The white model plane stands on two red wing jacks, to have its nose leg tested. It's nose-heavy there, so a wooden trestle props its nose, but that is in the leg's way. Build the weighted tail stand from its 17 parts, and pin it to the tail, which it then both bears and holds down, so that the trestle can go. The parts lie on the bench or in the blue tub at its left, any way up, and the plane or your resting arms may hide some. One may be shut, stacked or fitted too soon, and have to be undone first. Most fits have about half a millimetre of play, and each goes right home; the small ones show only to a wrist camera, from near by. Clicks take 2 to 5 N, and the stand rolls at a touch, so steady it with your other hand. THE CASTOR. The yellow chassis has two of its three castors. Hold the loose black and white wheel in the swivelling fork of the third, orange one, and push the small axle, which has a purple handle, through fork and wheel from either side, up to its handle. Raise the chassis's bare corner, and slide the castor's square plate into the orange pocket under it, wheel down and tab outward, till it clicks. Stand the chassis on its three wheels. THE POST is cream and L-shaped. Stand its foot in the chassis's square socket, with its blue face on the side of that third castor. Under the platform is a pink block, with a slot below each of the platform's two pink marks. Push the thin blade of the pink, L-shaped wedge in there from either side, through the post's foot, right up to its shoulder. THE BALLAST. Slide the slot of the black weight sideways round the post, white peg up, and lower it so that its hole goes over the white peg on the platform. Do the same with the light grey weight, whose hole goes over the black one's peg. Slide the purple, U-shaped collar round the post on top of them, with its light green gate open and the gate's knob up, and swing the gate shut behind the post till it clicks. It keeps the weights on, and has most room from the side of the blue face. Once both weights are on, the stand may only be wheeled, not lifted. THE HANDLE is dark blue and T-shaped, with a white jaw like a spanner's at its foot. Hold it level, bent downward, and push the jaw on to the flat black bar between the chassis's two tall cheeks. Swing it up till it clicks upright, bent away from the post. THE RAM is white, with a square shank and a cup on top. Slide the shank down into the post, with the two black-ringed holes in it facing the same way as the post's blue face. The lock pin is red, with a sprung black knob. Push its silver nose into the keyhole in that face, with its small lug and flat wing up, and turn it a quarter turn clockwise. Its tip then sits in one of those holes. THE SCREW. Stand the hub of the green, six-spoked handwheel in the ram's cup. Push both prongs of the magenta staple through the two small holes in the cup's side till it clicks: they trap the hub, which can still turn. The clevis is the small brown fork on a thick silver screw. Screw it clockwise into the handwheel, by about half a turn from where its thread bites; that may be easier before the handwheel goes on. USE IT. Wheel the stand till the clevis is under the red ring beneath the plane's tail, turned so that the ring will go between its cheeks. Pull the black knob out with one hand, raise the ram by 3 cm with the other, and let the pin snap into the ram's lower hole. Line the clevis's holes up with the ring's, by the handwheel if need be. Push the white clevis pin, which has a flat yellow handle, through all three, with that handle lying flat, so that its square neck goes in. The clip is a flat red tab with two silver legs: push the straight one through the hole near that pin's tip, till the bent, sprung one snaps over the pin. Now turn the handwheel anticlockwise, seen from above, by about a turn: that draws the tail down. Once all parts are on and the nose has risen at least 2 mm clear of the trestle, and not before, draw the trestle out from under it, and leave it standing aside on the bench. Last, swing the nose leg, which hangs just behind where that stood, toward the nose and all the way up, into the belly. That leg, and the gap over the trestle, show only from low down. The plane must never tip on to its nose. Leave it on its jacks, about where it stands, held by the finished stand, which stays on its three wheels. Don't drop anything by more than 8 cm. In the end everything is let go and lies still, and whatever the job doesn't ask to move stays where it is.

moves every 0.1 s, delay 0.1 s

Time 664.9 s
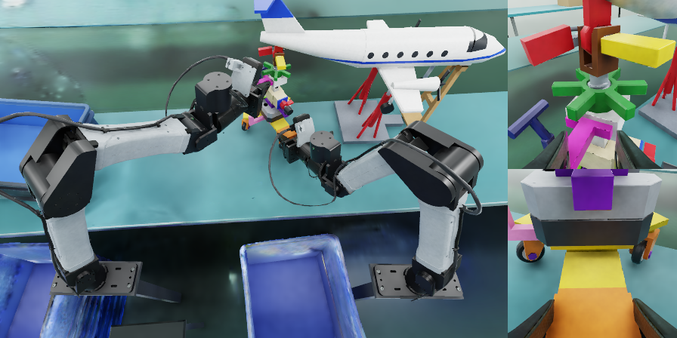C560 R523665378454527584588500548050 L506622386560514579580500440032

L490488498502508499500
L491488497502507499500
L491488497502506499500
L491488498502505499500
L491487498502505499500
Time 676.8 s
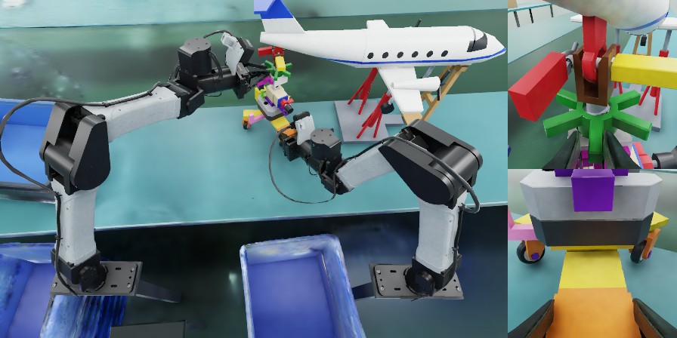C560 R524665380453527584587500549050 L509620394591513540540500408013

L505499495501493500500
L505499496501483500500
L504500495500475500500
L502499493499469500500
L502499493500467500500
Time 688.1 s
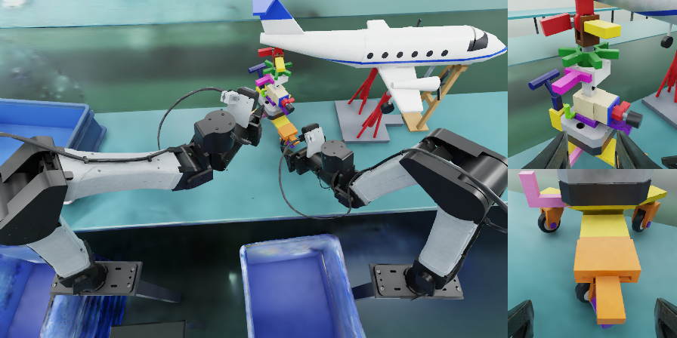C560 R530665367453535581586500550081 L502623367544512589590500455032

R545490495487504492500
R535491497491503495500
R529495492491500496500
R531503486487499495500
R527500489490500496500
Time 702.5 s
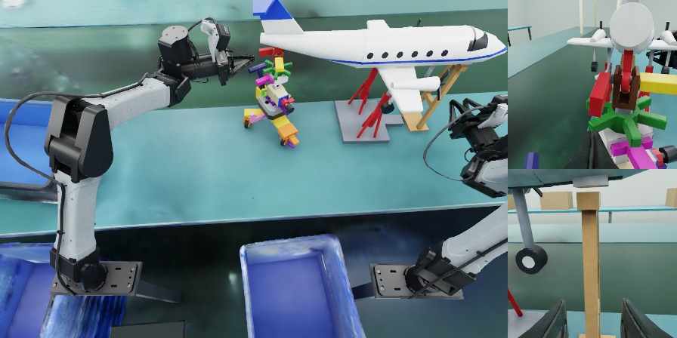C560 R640636381485493599599501516037 L500614400596501526526499404000

L500497499
hold
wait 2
R498515501496501499509 L494502499500499500500
R497530503493502498509 L487502497
R497538503491503498505 L485500497
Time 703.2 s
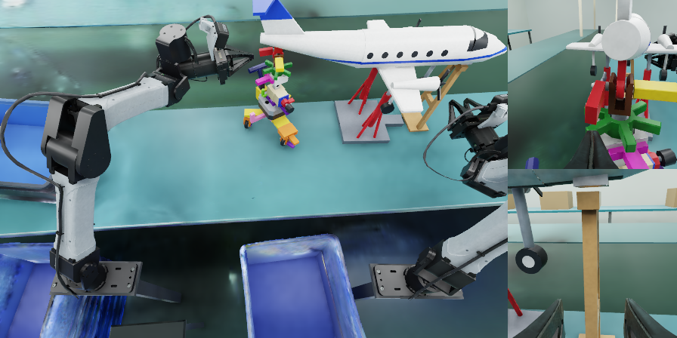C560 R640636382485494599599500515043 L499613399596500526526500404000

R497549503489504499500 L479500495502495499500
R496551502488504499500 L477501493502492499500
R496551501488504500500 L477504493501490500500
R496539498490503501500 L484503499500492500500
R495535497491503501500 L485506501500491500540
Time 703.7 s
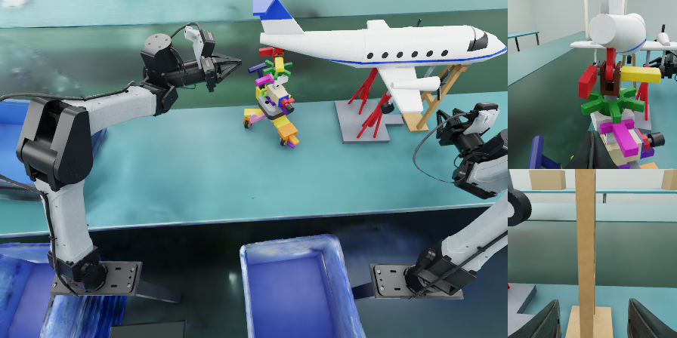C560 R640649384488504599599499512046 L491614395595499531531502405000

R494533497491503501500 L485509500499491500540
R493536497491502502500 L485511500498490501540
R494534496491502502500 L486508501499491500521
R494531495492502502500 L488505502500491500511
R494528496493502502500 L489506503499492500500
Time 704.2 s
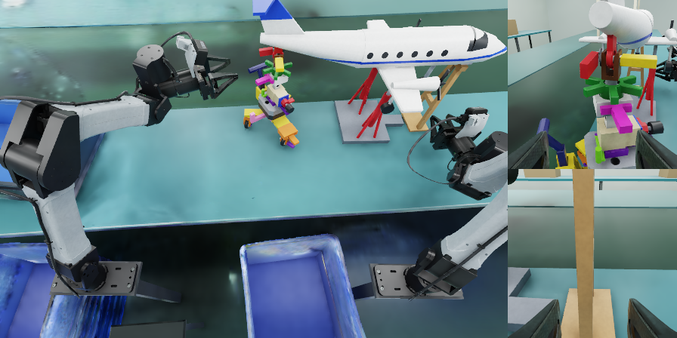C560 R640656384491509599600498509046 L486617392593499537537501407059

R493528496493501502500 L490506503499493501500
R494527495493501502500 L490505503499493500500
R494525495493501502500 L490505503499493500500
R493522495494501502500 L492504503499494500500
R493521495494501502500 L494503505499495500500
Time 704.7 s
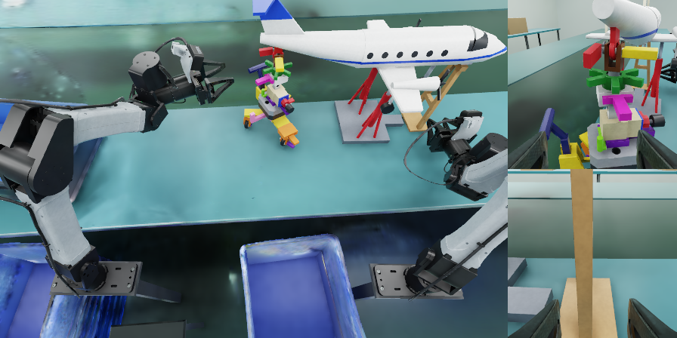C560 R640660385492512599600498508046 L483618390591500542542501409059

R493519495494500502500 L495502506500496500500
R494518494495500502500 L496502506500496500500
R494518494495500502500 L496502505499496500500
R494517494495500502500 L497502505499497500500
R495514496496500502500 L498501504
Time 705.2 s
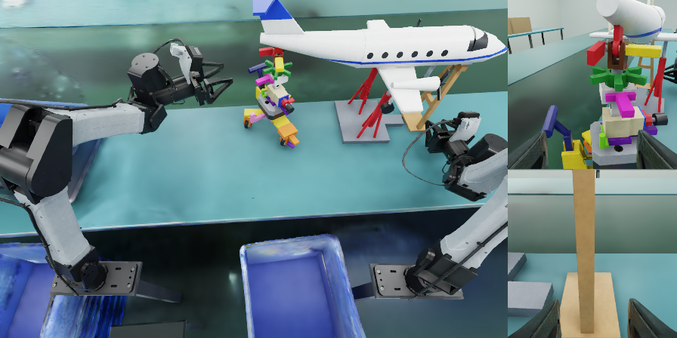C560 R639662384492514599600499508046 L483619391590500544544501410059

R496508498 L498501503
R498505499 L499501502
R499503499
hold
hold
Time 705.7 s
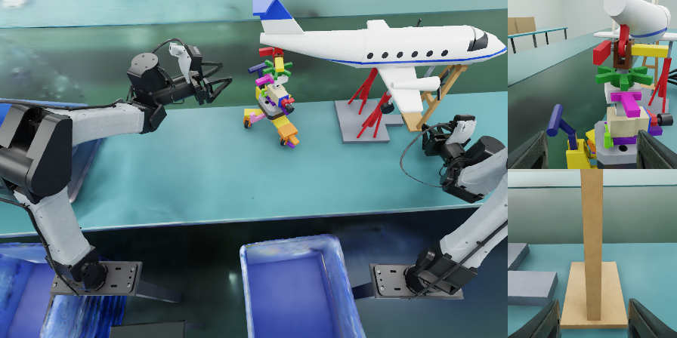C560 R638664383492517598600500508046 L482619392589500546546501411059

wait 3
R500504507
R499507514499501500500
R500504514
R504496519503502498500
R507493520504502497500
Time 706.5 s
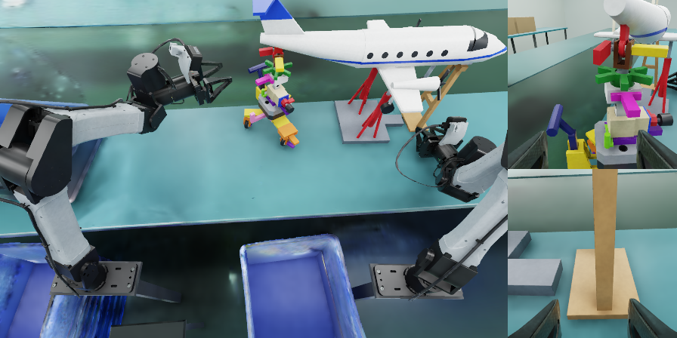C560 R636669385492521597600502508046 L482619392589500546546501411059

R506495520504501498500
R505493518504501498500
R505492516504501499500
R504491516504501499500
R505492516504501499500
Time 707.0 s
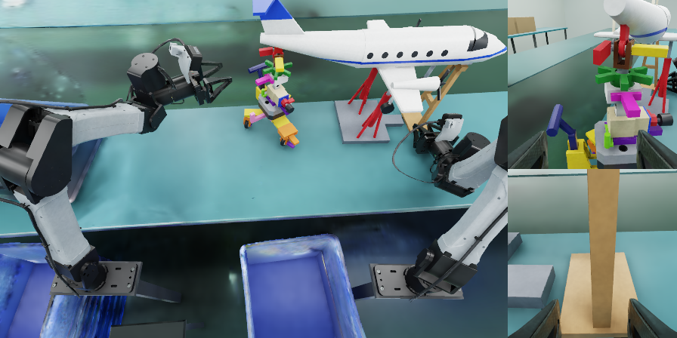C560 R636671390493521598600501507046 L482619392589500546546501411059

R505491513503501499500
R505491512503501499500
R504491512503501499500
R504490511504500499500
R504491509503500500500
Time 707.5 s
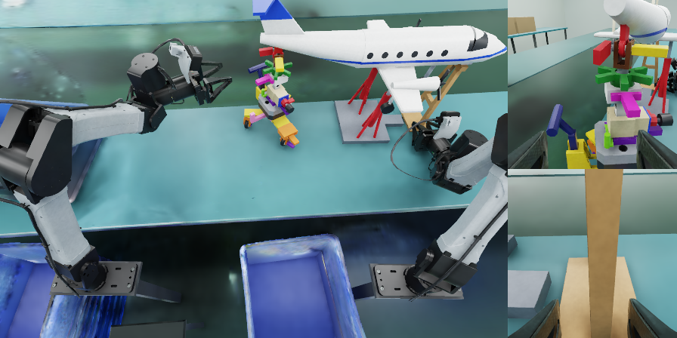C560 R636672392493520598600500507046 L482619392589500546546501411059

R505491508503500500500
R505489508503500500500
R505490507503500500500
R505490507504501500476
R504491505503501500476
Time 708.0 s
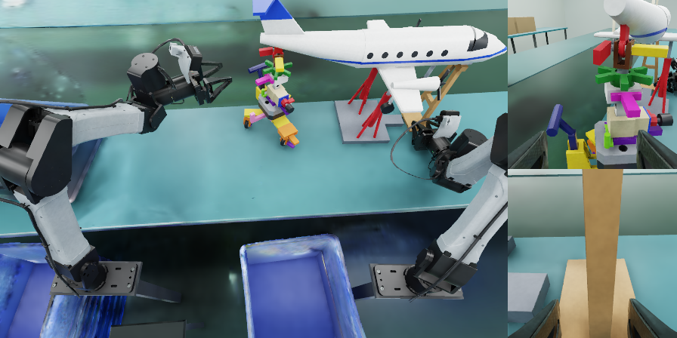C560 R637671393493520598600500507040 L482619392589500546546501411059

R503495503502501500489
R502497502
R501497501
hold
R501499500500500500482
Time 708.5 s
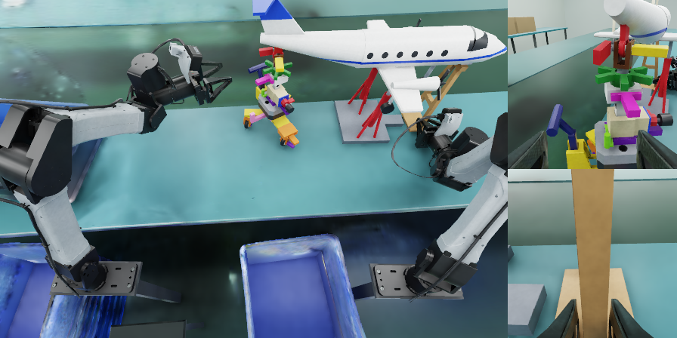C560 R637670394494518598600500506023 L482619392589500546546501411059

R500499500500500500483
R500499500500500500494
R500499500500500500493
R500500500500500500493
hold
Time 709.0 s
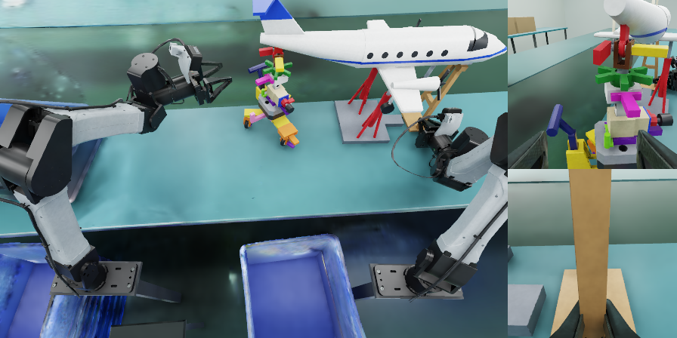C560 R637670394494518598600500506013 L482619392589500546546501411059

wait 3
R502500495
R503500491
R503500487
R501500484
R501500479
R501500476
R501500471
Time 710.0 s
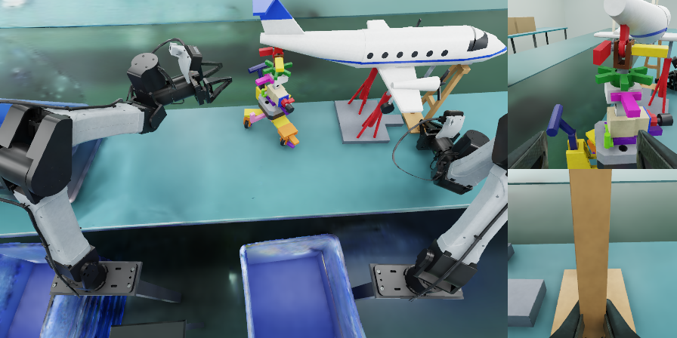C560 R638670391494517598600500506013 L482619392589500546546501411059

R500500468
R501500466
R502500466
R507500467
R511500469
